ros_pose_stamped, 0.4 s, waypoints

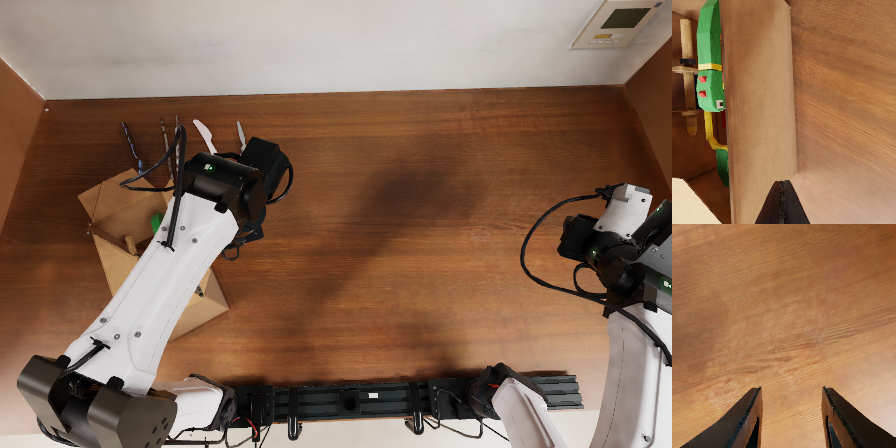R 281 -403 206, 66 -22 -71, -33 -95 -1, 30. L 280 228 210, 14 46 -88, 38 -84 -38, 0. Camera 67 31 793, 36 -2 -93, -3 -100 0
right_pose: {position: {x: 0.2806, y: -0.4027, z: 0.2063}, orientation: {x: 0.912, y: -0.155, z: 0.374, w: 0.059}}
right_gripper: {position: 0.0302}
left_pose: {position: {x: 0.2804, y: 0.2280, z: 0.2096}, orientation: {x: -0.952, y: -0.176, z: -0.113, w: 0.222}}
left_gripper: {position: 0.0000}

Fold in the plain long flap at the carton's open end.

right_pose: {position: {x: 0.2807, y: -0.4024, z: 0.2063}, orientation: {x: 0.913, y: -0.154, z: 0.374, w: 0.059}}
right_gripper: {position: 0.0300}
left_pose: {position: {x: 0.2775, y: 0.2379, z: 0.2039}, orientation: {x: -0.946, y: -0.178, z: -0.114, w: 0.246}}
